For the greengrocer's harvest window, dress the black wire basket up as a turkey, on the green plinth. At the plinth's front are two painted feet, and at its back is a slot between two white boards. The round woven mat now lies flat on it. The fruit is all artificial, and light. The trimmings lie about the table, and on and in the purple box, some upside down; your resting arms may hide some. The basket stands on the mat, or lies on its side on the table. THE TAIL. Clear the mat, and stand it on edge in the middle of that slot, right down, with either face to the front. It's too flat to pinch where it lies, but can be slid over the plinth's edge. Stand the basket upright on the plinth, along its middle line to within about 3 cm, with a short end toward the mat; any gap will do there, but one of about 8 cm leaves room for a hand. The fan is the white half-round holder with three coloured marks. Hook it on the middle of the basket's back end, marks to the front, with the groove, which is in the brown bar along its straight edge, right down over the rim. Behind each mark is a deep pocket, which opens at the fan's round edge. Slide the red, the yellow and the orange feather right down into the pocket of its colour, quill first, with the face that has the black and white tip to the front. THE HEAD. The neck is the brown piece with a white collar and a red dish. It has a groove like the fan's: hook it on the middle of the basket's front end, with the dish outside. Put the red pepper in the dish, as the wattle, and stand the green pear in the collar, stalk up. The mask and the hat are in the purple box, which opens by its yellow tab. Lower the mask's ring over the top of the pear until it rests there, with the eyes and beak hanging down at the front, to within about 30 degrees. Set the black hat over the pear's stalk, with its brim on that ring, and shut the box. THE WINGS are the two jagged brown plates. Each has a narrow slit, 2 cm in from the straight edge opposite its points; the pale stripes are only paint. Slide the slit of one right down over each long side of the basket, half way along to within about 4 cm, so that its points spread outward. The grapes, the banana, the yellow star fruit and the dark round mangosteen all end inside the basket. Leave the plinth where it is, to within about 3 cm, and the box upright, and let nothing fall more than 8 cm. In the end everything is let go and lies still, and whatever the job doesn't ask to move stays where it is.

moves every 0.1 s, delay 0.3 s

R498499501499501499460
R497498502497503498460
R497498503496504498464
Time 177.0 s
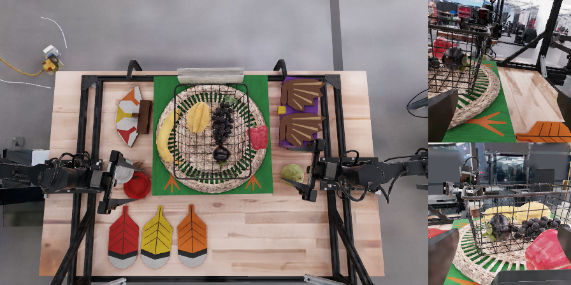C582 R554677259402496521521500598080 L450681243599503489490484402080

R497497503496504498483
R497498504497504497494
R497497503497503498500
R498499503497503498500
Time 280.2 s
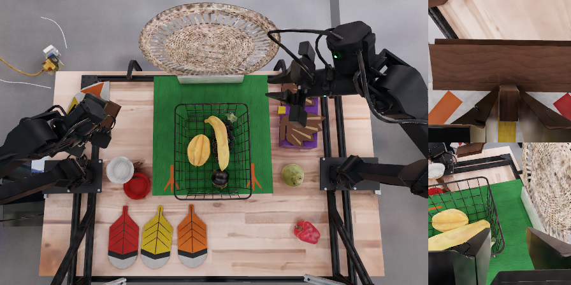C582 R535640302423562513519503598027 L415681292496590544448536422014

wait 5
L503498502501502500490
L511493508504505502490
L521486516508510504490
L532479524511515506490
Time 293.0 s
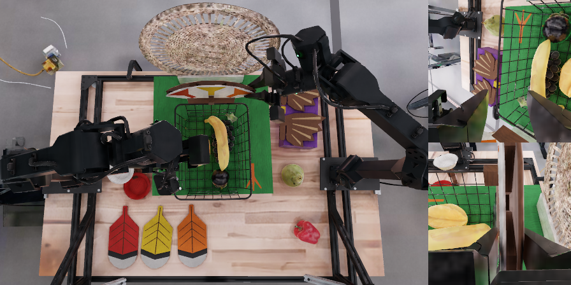C582 R524656305418557499498500600015 L496640262566575500425566494030

L498494492489502498500
L498493492488502498500
L498494493488502498500
L498495493489502498500
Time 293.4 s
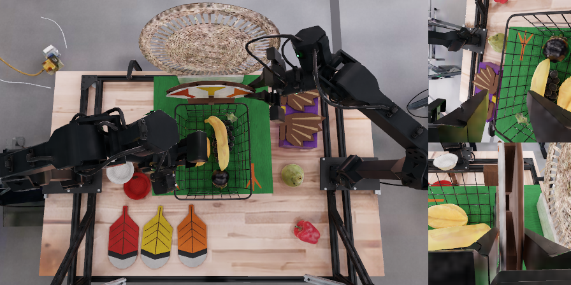C582 R524656305418557499498500600015 L496638259568573487426566485030

L498496493490502498500
L498495494491502498500
L498496495491502498500
L498496495491502498500
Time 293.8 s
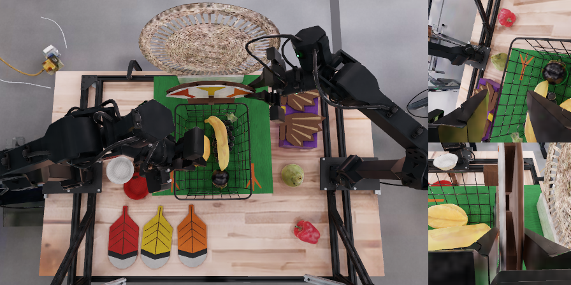C582 R524656305418557499498500600015 L495636255569567473428565476030

L498497496492502498500
L498497496492501498500
L499498497494501498500
L499497496492501498500
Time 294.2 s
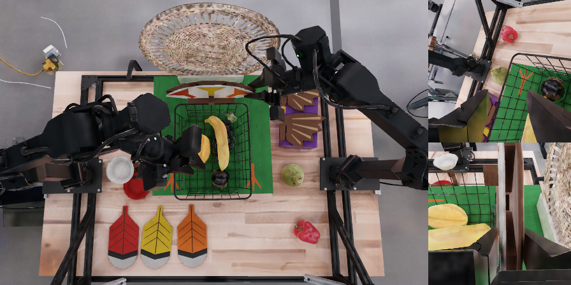C582 R524656305418557499498500600015 L495634254571562465429564470030

L499497496490502498500
L499497496489503497500
L499497496492502498500
L500497496490503497500
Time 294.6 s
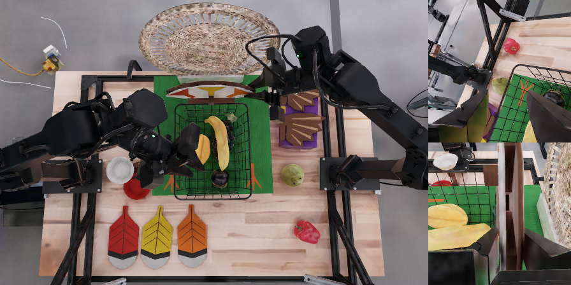C582 R524656305418557499498500600015 L495633252572554456431562463030

L501497495486503496500
L501498496488503496500
L501498497490502497500
L501498498491502497500
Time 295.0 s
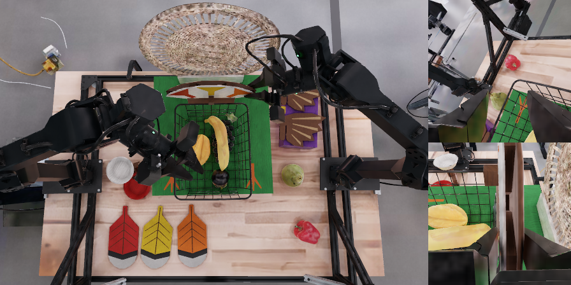C582 R524656305418557499498500600015 L495632251573545448432560457030

L500499498494502498500
hold
hold
hold
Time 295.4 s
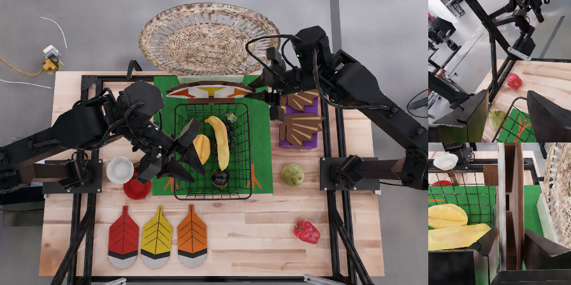C582 R524656305418557499498500600015 L496632249573533440434555450030

hold
R500506499
R500511498
R500510498
R500509499
